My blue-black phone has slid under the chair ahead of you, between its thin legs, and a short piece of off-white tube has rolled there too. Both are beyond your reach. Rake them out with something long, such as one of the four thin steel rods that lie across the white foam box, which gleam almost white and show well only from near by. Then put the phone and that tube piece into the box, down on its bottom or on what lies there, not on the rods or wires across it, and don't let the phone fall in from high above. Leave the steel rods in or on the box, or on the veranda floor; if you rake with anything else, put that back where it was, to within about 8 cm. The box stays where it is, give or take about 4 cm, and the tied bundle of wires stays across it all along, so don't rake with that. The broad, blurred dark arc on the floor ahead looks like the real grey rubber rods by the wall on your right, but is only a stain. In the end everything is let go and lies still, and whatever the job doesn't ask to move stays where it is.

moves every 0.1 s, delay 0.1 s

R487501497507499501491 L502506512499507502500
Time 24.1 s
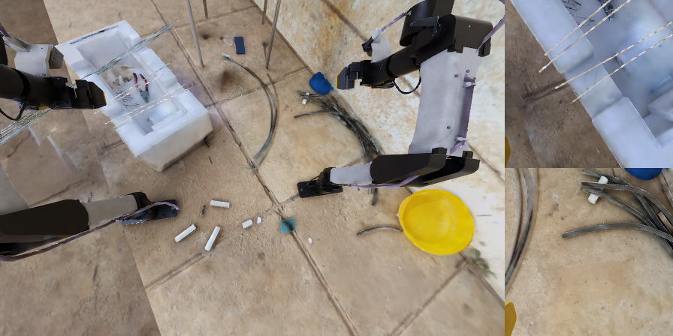C572 R590599357493588547599501513094 L393599324492588547599502514094

R474501494514497503491 L504512525497513505500
R464498488519497504486 L505517535496519507500
R463494484521498505490 L506518537496522508500
R464495485521499505486 L506514537497523508492
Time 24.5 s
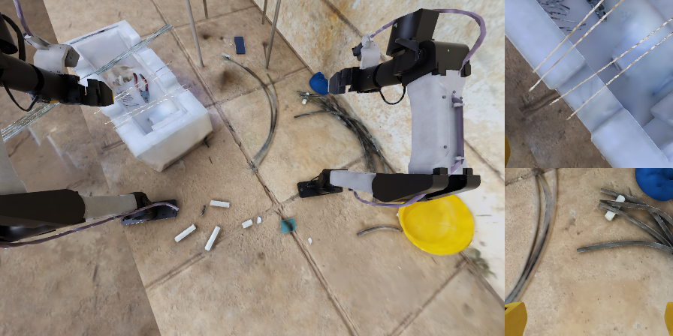C572 R581600356486579559598502520079 L394604332495590544600505501094

R467500486519500505490 L506510537498524509492
R469501487519501505487 L505506540500524509487
R471501488519502505491 L505504541501524510490
R473500489519503505486 L506505541501524510480
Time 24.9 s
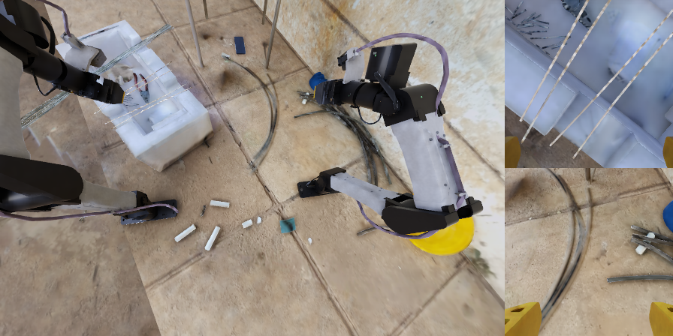C572 R564600350475559577595503530059 L396612345500593537596510475077

R475501490519504505490 L506506541501524509484
R479501492518506504486 L505505539501523509472
R485501494516507503490 L504503535501521508479
R492499496514507503500 L504500530502518507490
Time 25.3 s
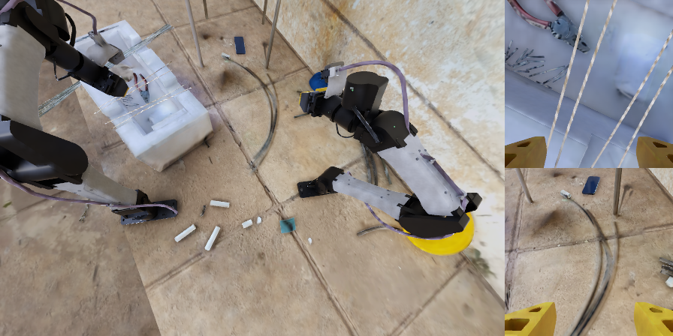C572 R552601347468543584594503535043 L397617355501594533589514457046

R501498499509507502500 L503497520502513505500
R502497499508506501491 L503496516502511504479
R498496499508505502491 L504496515502510504479
R496497497508503502495 L504497516502509504490
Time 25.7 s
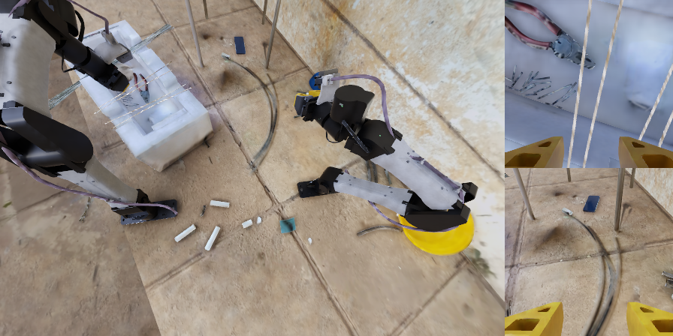C572 R548601345468532589594501533032 L397619361501595532581518445021

R498498498507503501500 L504498514501508503500
R499497498507503501500 L503498513501507503500
R499497498507503501500 L503497514502507503500
R499497497506502500500 L503497513502507502500
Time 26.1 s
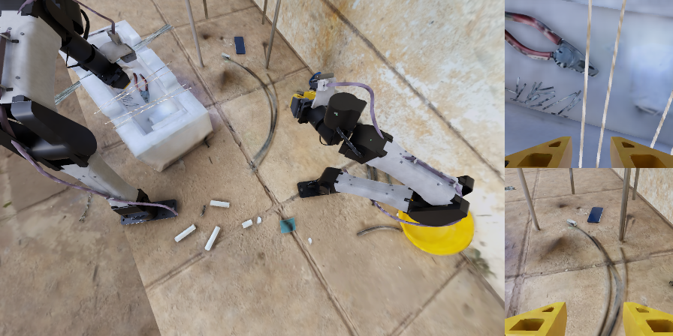C572 R545601345468526591594502533032 L398621364501595531577519439020

R500498498506502499500 L503497512502506502500
R501497499505502499500 L503496510502505502500
R503497499503502499500 L503494508502504501500
R504497499502502499500 L503493506502503501500
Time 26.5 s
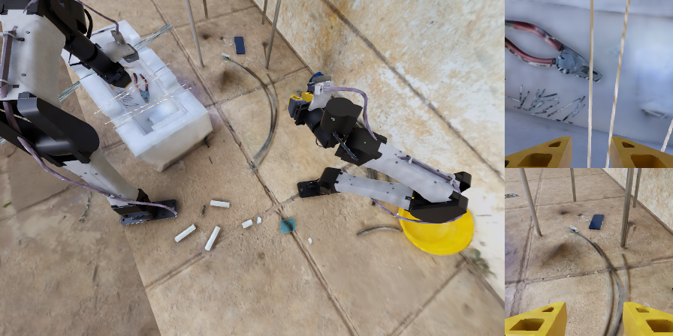C572 R544602344468523592595501533032 L398622366501595530575519436020

R504497499 L503493506503502501500
R504497499 L503494506503502500500
R503497499 L503494505
R503497500 L502495505
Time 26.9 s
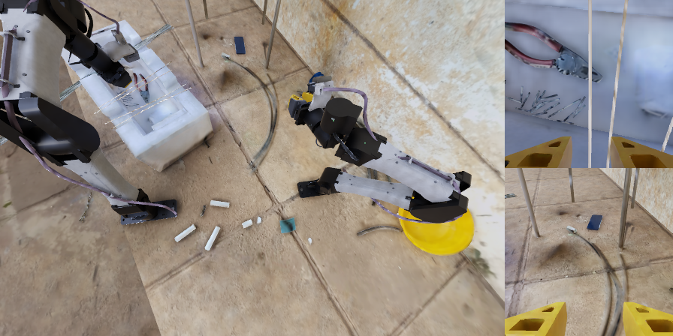C572 R544601344469522592595500532032 L398621366501595531574520436020

R502498500 L502497504
L502498503
L501499502
hold
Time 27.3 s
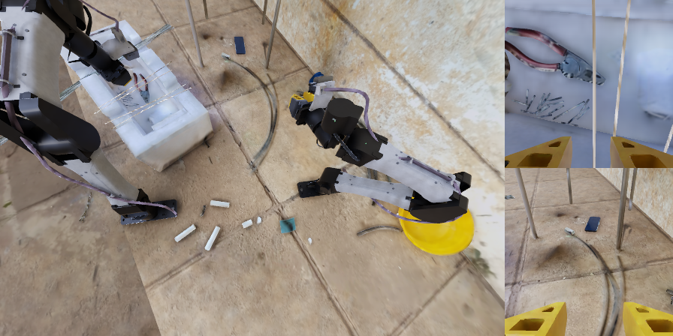C572 R545601344470522593595500531032 L398620367501595532573521435020

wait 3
L501511505
L500520508
L501523504
L502527499495499499500
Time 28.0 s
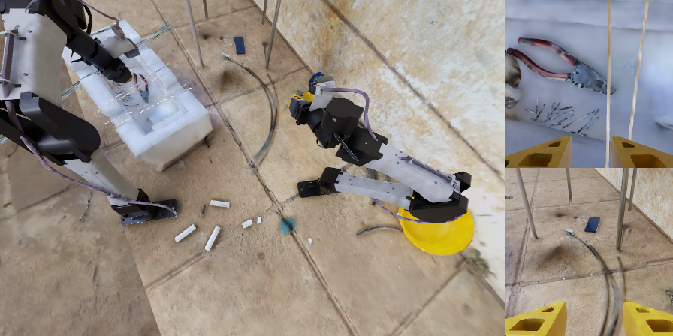C572 R545601344470521593595500531032 L398622370501594535573523436020

L502524500496499500500
L502523499496499500500
L501520498496499500500
L500519497496499500500
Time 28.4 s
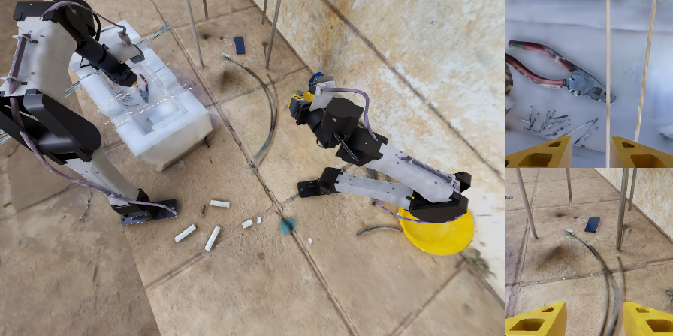C572 R545601344470521593595500531032 L398626372501594535572523435020

L500518497496499500500
L500518497496499500500
L500519497496499500500
L500519497496499500500
